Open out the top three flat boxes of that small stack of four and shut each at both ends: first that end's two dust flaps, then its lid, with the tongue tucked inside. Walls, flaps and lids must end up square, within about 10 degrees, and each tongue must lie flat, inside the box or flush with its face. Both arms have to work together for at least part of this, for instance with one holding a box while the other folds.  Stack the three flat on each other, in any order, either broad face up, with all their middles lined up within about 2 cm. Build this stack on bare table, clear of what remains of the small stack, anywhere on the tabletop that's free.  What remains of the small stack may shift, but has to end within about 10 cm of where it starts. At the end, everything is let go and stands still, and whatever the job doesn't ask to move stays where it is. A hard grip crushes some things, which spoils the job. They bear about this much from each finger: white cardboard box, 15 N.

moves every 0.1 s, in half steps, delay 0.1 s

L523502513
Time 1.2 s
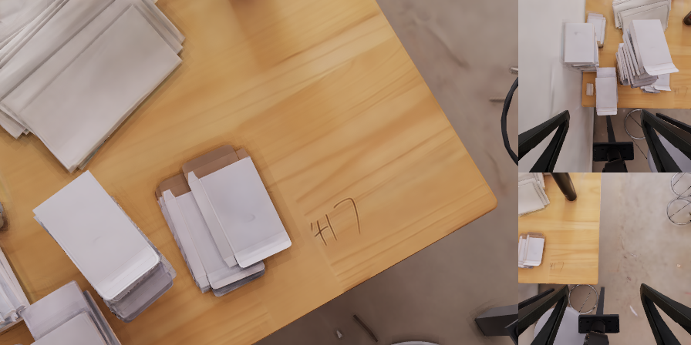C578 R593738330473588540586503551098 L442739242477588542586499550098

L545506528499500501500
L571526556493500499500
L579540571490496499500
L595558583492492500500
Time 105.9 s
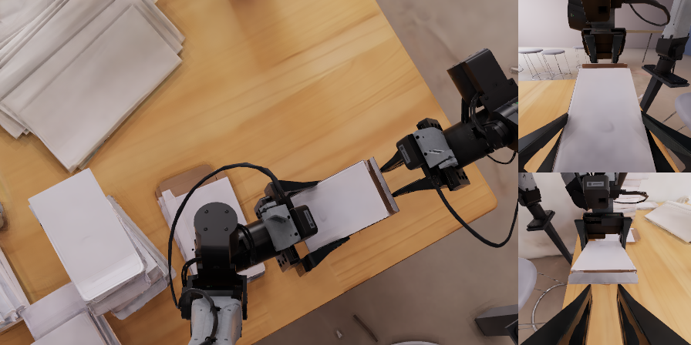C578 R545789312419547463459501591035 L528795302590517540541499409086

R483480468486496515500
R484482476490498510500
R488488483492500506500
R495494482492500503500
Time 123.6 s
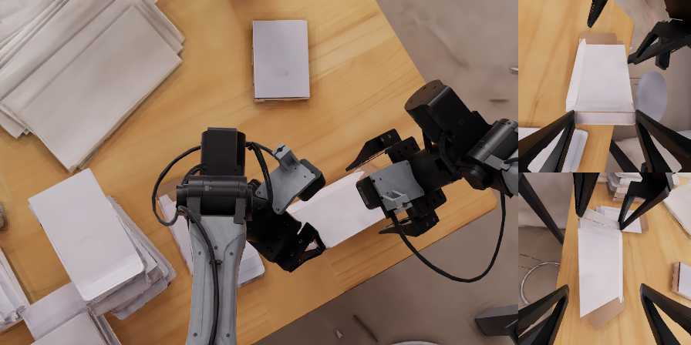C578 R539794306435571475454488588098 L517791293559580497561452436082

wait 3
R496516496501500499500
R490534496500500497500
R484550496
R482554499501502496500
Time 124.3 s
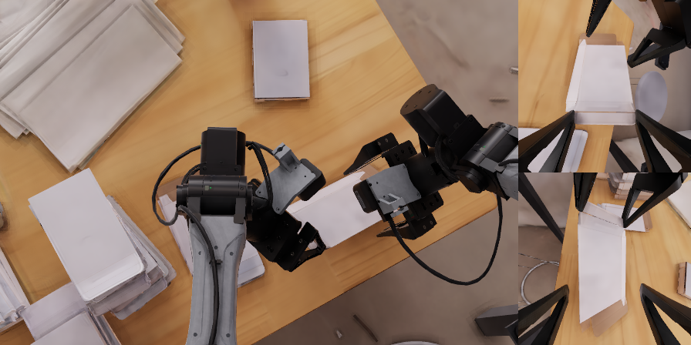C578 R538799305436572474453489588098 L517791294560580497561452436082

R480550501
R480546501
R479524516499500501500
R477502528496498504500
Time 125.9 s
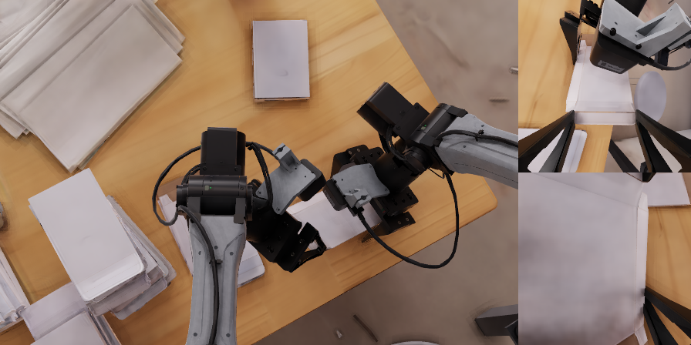C578 R534812304449574457447513584093 L517791293560580496560452437082

R493492502502496507495
R493492502502496507500
R490484505496496507509
R488478507490494507500
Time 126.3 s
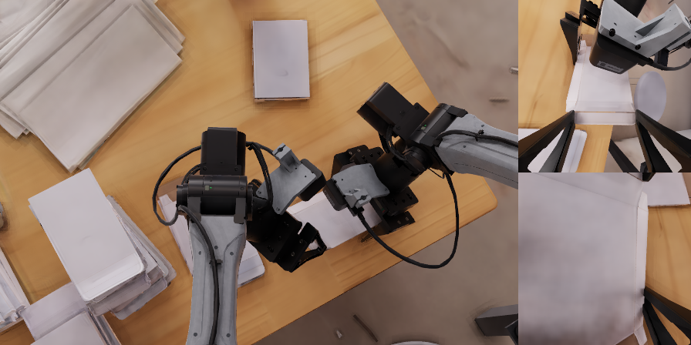C578 R534812304449574457447513584092 L517791293560580496560452437082

R487476505487492505500
R487474502485492505500
R487474499485492505500
R489476498485492505500
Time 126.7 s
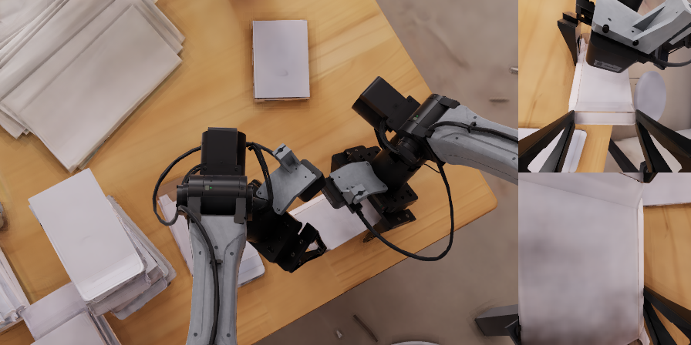C578 R535811303454573449445521581092 L517791293560580496560452437082

R493486493489494503500
R497494489496496502500
R497496494
R498494496
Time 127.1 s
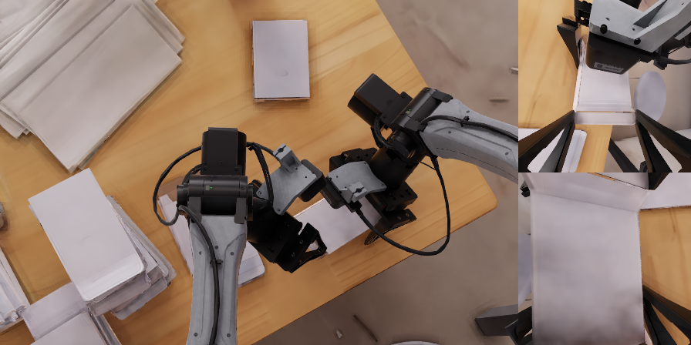C578 R535811302456571446443524578092 L517791293560580496560452437082

R498494496
R498494496
R498494496
R498494496
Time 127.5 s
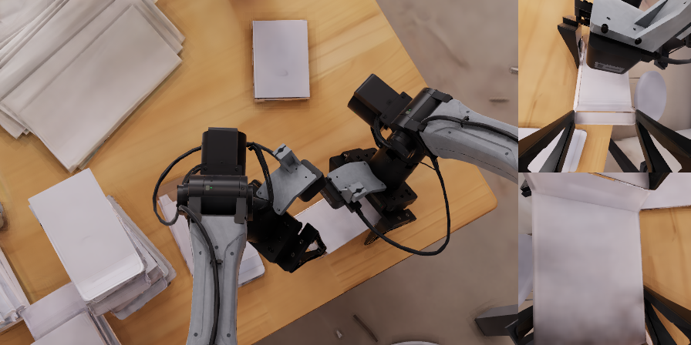C578 R535811302456571446443524578092 L517791293559580496561452437082

R498494496
R497496497
R499496499
R499496499
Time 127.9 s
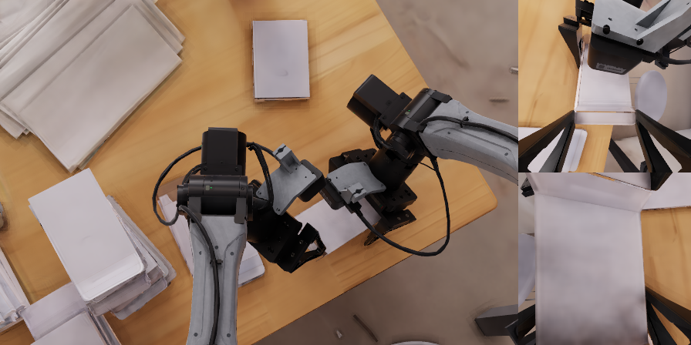C578 R535810301456571445443524578091 L517791293559581496561452437082

R499496499
hold
hold
hold
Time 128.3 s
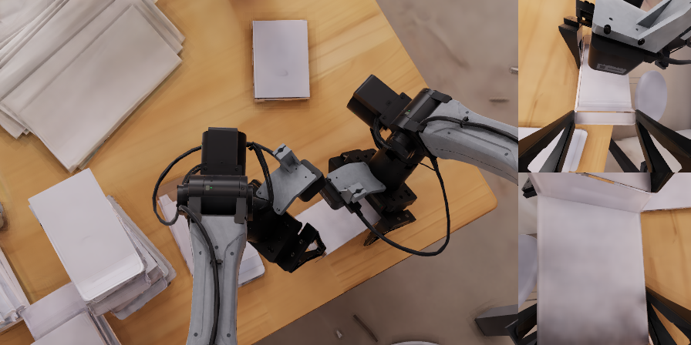C578 R535810301456571445443525578091 L517791293559581496561452437082

hold
R500498500500500500514
R500498500500500500507
hold
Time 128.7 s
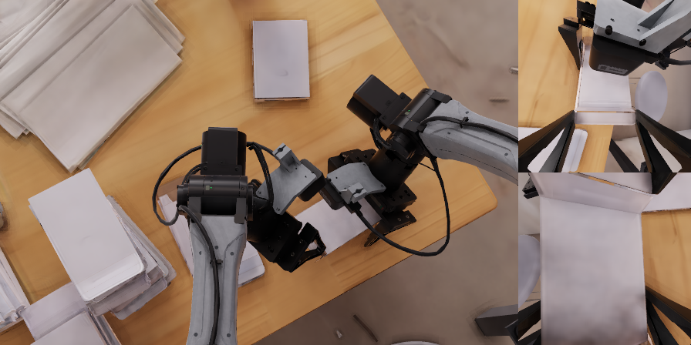C578 R534810301455570445442525578098 L517791293559581496561452437082

hold
hold
hold
R521494525510504504500 L504494496514508508500
R540490545519506509500 L510490493527516517500
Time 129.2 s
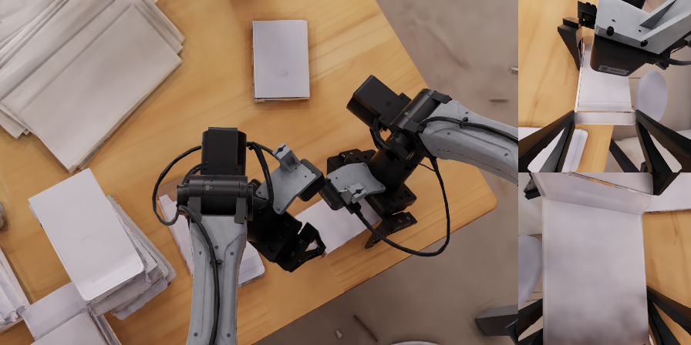C578 R535810301455570445442525578098 L517791294559581497561453436082

R546486551523510519500 L508492486539522528500
R544490549523512525500 L500484486549524538500
R541502538521510525500 L492480485551524539500
R539510534516510526500 L494484480549524538500
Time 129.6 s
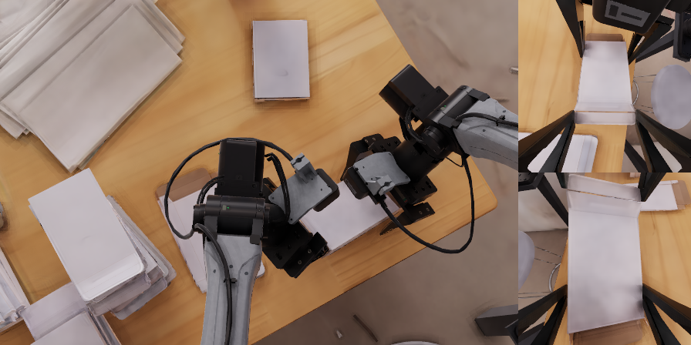C578 R541808307445570455445511583098 L518793295550586509559474423082

R533524523506506522500 L497488480538520533500
R527532512498504520500 L495490479529518527500
R489514498487496529500 L490494488516510515500
R456500486477492539500 L488498492504504507500
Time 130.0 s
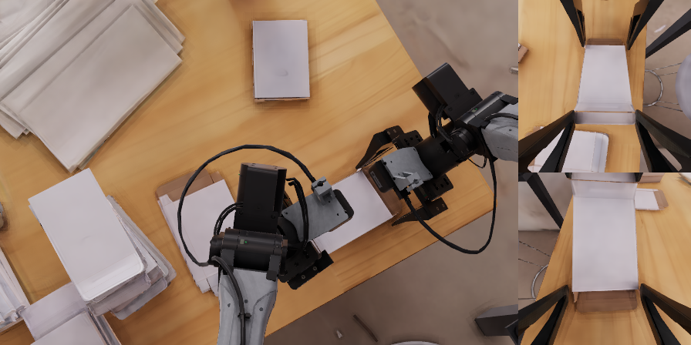C578 R545810311434564460448499586098 L517794294538590522553498415082

R448504465463494542500 L493494493
R453508448455498543500 L497492492
R464512442453498533500 L500492492
R476510447453500519500 L503492491
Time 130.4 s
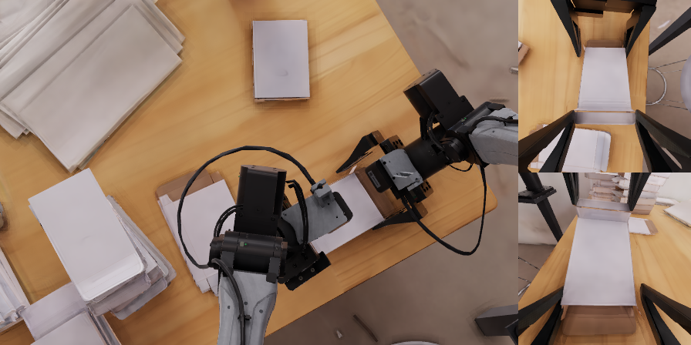C578 R536811307422541453446493584098 L517795294537590522553499415082

R488504475466502507500 L503492491
R496504496476504499500 L503492491
R500510503484504496495 L503492491
R502512504490504496495 L501492493
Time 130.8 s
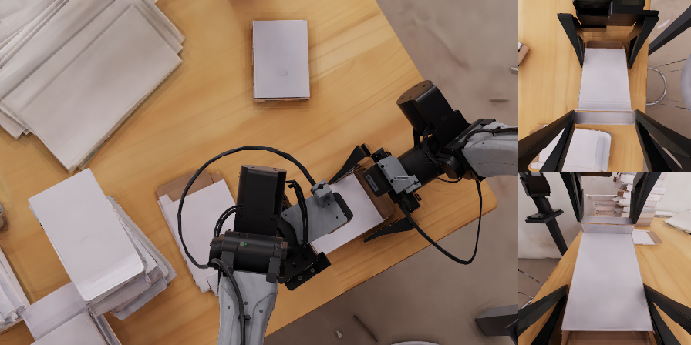C578 R534810304420532450447498585097 L517795294537590522553499415082

R503514503491502497495 L501492493
R503514503491502497500 L500490494
R503514503493502496500 L501492496
R503516503493502496500 L501494499
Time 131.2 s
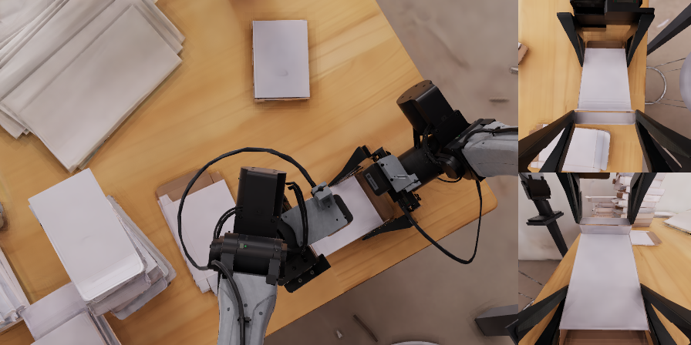C578 R534809304419531449447499585092 L517794293537590522552499415082

R502516504496502496500
R500514503496502496500
R500514503497502494495
R501512501497502494495
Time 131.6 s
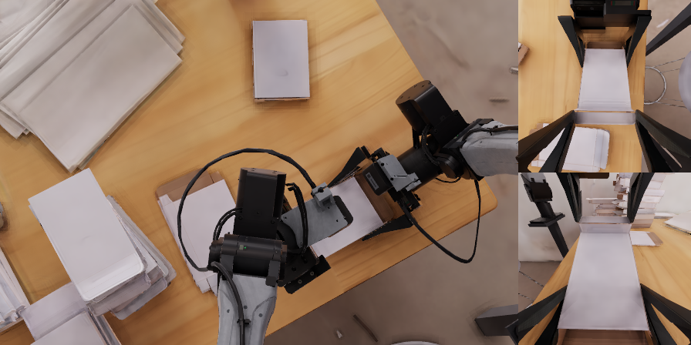C578 R534810304419530449446500584089 L517794293538590522552499415082

R501510501498502496495
R501508501501502496495
R501508501500502494495
R501508501501502496495
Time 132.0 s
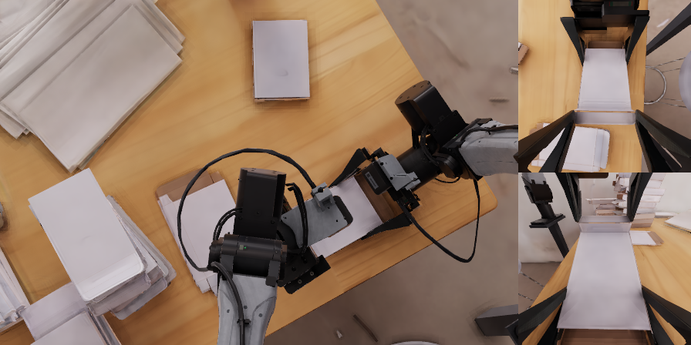C578 R534810304420529448446501584087 L517794293537590522552499415082

R502508504501502496508
R501506501 L499498501501500499516
R500506503 L500498500501500499516
R501504501 L501500501501500499509
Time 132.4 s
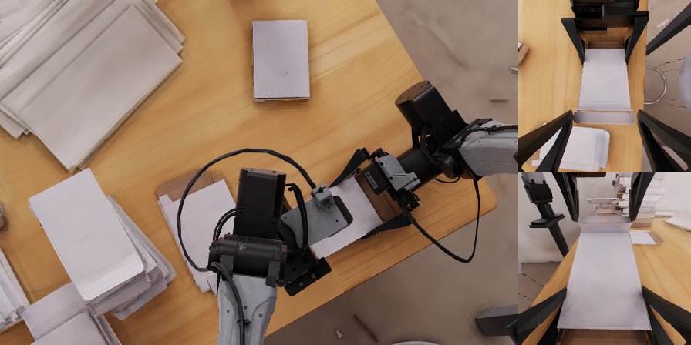C578 R534810304420530448447502584087 L517793293537590523552500415097

hold
L501506499
L500506497
R497494500 L501504499
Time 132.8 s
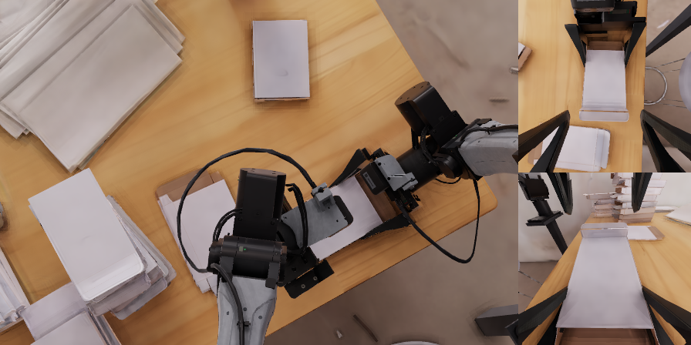C578 R534812304420532449448503585087 L517793293538590523552500415097

R497492500
R499492499
R499492499
R499492499
R499492499
R499492499
R499492499
R499492499
R499492499
R499492499
R499494499
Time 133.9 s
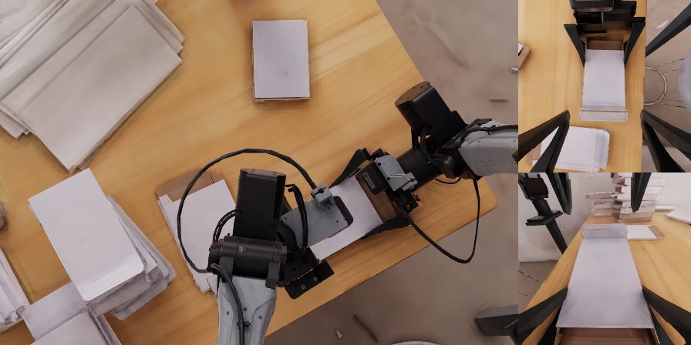C578 R534812304420532449447503585087 L517793293538590523552500415097

R499494499
R500496500
hold
hold
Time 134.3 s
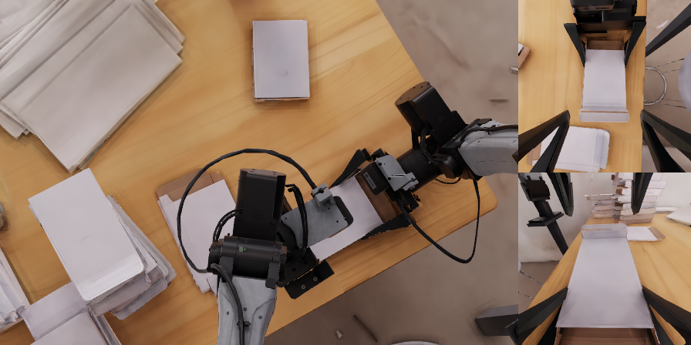C578 R534812304420531449447503585087 L517793293538590523552500415097

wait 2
L490498496508502488500
L478496491516502477500
L471504478517504467500
L468502476523506461500
